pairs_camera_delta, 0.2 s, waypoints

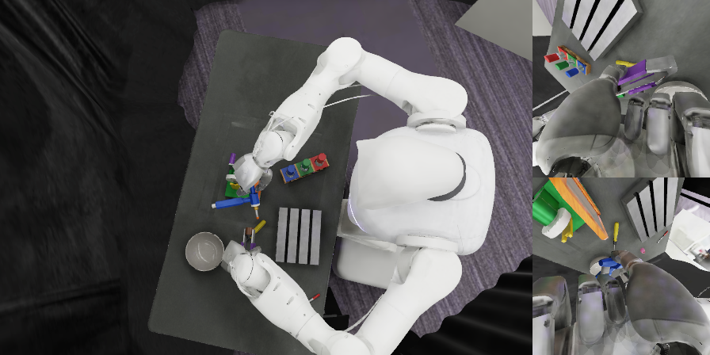R -43 41 1211, 4 37 93, 99 -17 3, 13, tips -47 -78 195, -46 -99 193, -28 -72 101, -7 -73 95, 13 -82 86. L -57 234 1240, 32 14 94, -95 -2 32, 37, tips -49 68 196, -49 116 197, -26 75 101, -7 77 96, 12 80 85. Camera 1402, 0 -21 -98

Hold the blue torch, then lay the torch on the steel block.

R: position x=+0 y=+0 z=+0 grip=-13 index index_x=+0 index_y=+0 index_z=+0 middle middle_x=+0 middle_y=+0 middle_z=+0 | L: position x=-30 y=+4 z=-2 rotation rx=-11.0 ry=-5.8 rz=+8.4 grip=-37 thumb thumb_x=+0 thumb_y=+0 thumb_z=+0 index index_x=+0 index_y=+0 index_z=+0 middle middle_x=+0 middle_y=+0 middle_z=+0
